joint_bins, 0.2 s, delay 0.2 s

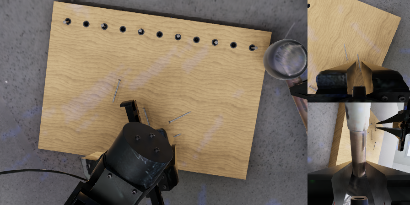R joints -8 137 94 -76 -52 -37, 359 -166 101, -20 83 -52, -11 51 85, 20. L joints -34 108 51 -13 13 -139, 277 13 61, 11 -36 -92, -97 -23 -3, 9. Camera 428 4 708, -14 5 -99, -2 -100 -5

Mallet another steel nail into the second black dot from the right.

129 128 127 129 129 129 0 129 127 127 129 128 129 27
